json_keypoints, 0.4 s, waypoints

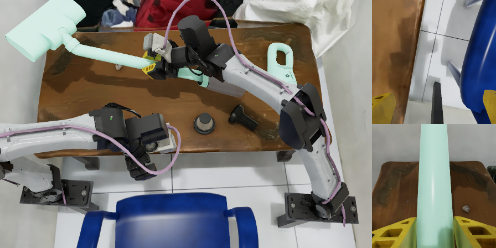R 340 136 213, 2 92 -39, 100 2 9, 32. L 91 123 140, 6 -17 -98, -94 -35 0, 85. Camera -167 -9 1015, 38 3 -92, 6 -100 0
{"right": {"points": [338.4, 26.2, 260.4, 314.3, 135.9, 210.7, 366.5, 137.0, 215.4]}, "left": {"points": [83.3, 142.9, 257.9, 41.8, 104.0, 139.8, 140.4, 141.1, 139.9]}}

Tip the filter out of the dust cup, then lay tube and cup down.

{"right": {"points": [345.8, 30.9, 203.0, 328.4, 128.9, 135.2, 348.2, 131.0, 136.1]}, "left": {"points": [83.2, 142.7, 257.9, 41.9, 103.8, 139.8, 139.9, 141.6, 139.8]}}
